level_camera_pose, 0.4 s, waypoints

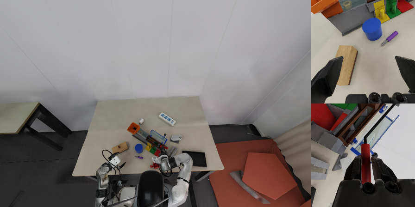R 31 974 365, -7 44 90, -36 -85 39, 15. L -279 961 289, 47 57 68, 61 34 -71, 82. Camera 1093, -2 76 65, 100 3 0
R508743341493544590464415539015 L430740322547557568561534429082

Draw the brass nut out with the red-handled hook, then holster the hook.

R508746344493537593458415531000
